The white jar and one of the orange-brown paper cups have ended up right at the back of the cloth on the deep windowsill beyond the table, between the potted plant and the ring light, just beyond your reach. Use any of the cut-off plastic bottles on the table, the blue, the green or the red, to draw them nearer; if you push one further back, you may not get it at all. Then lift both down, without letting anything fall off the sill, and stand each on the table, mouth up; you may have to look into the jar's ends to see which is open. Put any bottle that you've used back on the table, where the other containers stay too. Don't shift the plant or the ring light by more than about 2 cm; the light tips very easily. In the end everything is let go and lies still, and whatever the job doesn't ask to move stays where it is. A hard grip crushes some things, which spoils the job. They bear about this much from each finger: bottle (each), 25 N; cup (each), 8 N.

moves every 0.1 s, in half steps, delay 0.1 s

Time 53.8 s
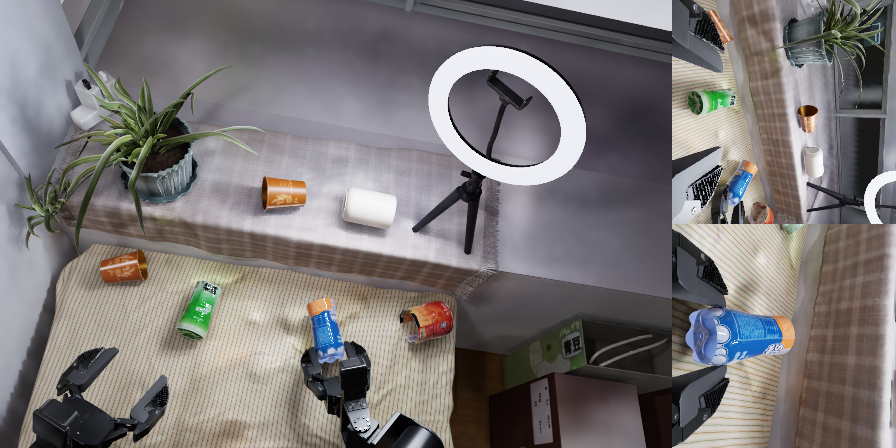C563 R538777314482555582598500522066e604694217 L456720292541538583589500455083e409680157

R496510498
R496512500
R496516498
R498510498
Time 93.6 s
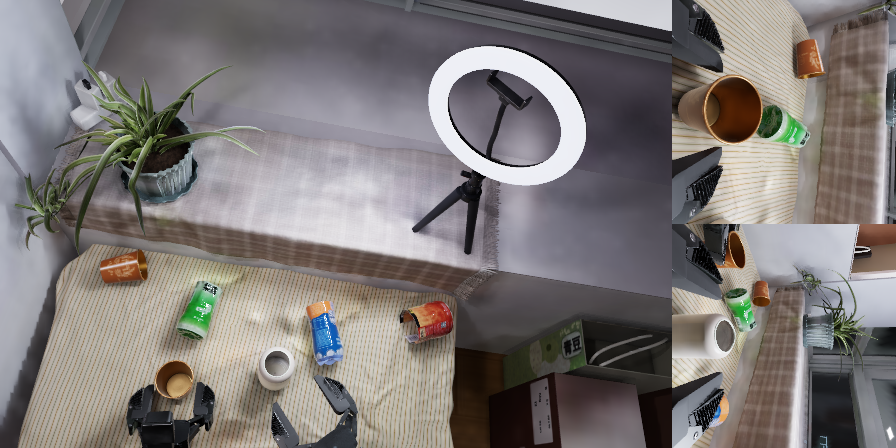C563 R516752289443509582582500557082e591703176 L461773291494550586600500507083e413699182

L505432446
L504414462
L502408468
L499442484
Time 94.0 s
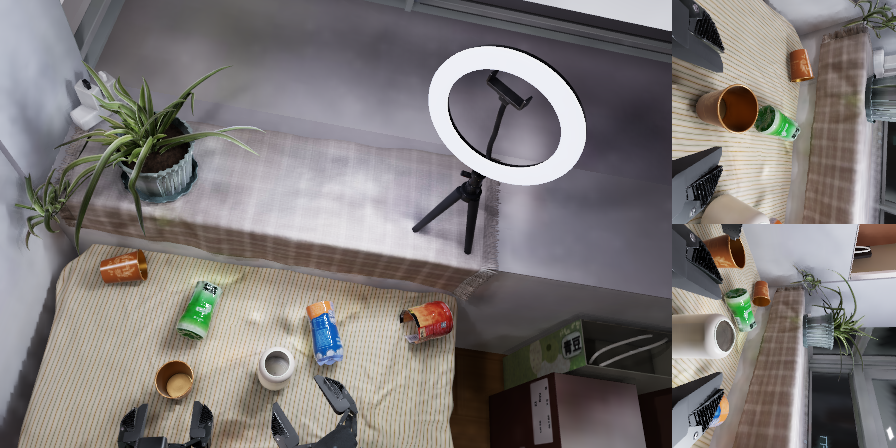C563 R516752289443509582582500557082e591703176 L462759282494550586600500507083e406692175

L499482492
L496502496
hold
hold
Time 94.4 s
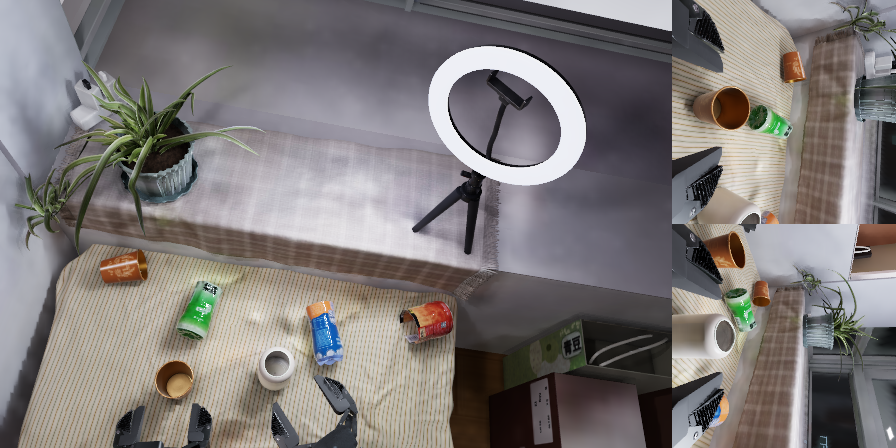C563 R516752289443509582582500557082e591703176 L462754280494550586600500507083e403690174

hold
hold
hold
hold
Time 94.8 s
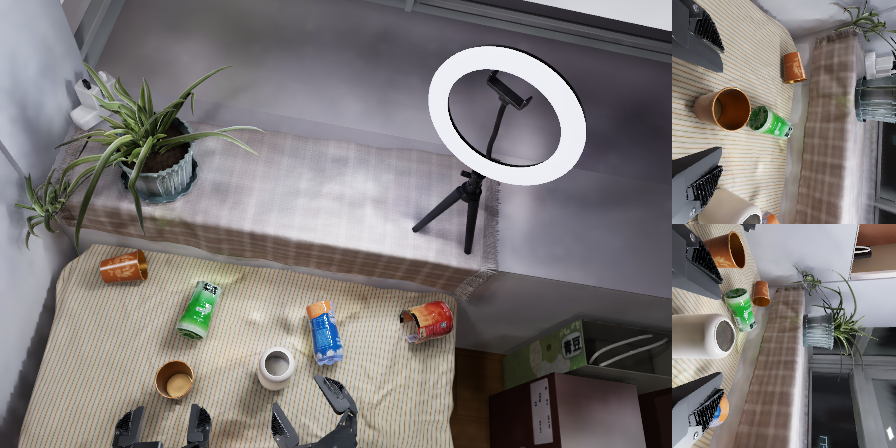C563 R516752289443509582582500557082e591703176 L462754280494550586600500507083e403690174

hold
hold
hold
hold
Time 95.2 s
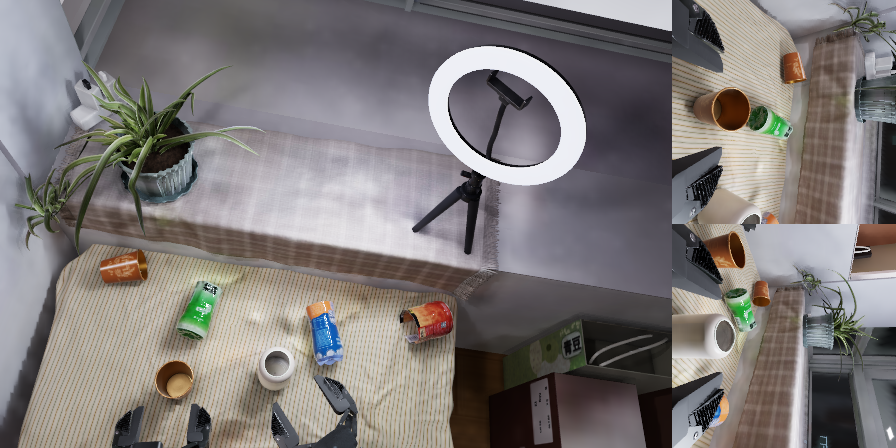C563 R516752289443509582582500557082e591703176 L462754280494550586600500507083e403690174

hold
hold
hold
hold
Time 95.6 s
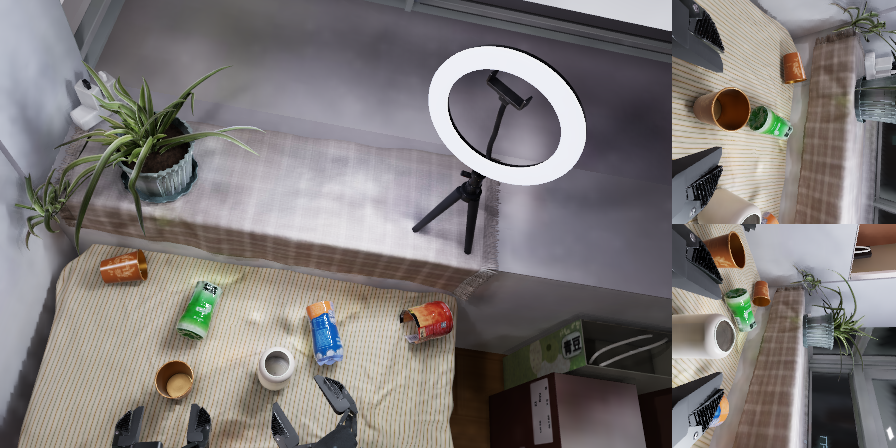C563 R516752289443509582582500557082e591703176 L462754280494550586600500507083e403690174

done
